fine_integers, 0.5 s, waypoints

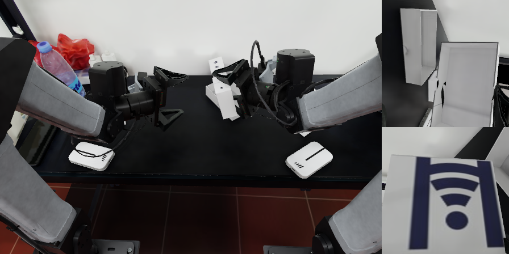R 379 -54 121, 62 73 -29, -1 -37 -93, 88. L 354 56 112, 56 -78 -27, 21 -17 96, 98. Camera -94 -8 519, 65 6 -76, 4 -100 -4
37857,-5427,12078,-18666,4518,-6364,8815,35417,5568,11220,17465,6312,3869,9820

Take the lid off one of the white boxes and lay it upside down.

37742,-5538,13847,-16083,6067,-6174,8234,36927,1907,14047,15700,5815,4615,9820
